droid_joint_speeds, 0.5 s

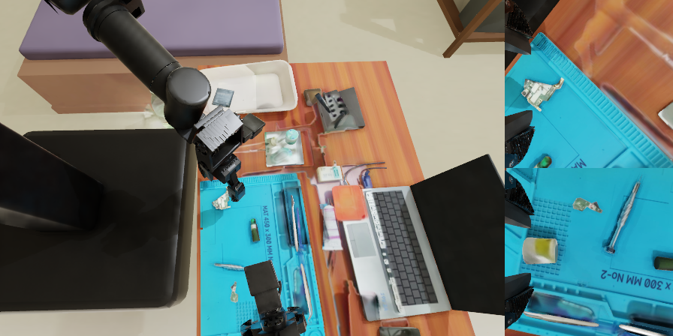R joints -43 -41 87 -65 10 12 43, 373 -297 65, -1 7 -100, 97 24 0, 55. L joints -11 10 -47 -71 109 2 67, 255 20 57, -10 -11 -99, 75 -67 0, 67. Camera 335 -202 714, 1 39 -92, 100 -3 0

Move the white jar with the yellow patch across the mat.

[0.00, 0.00, 0.00, 0.00, 0.00, 0.00, 0.00, 0.34, -0.08, -0.06, -0.12, 0.12, 0.07, -0.09, -0.04, 0.19]
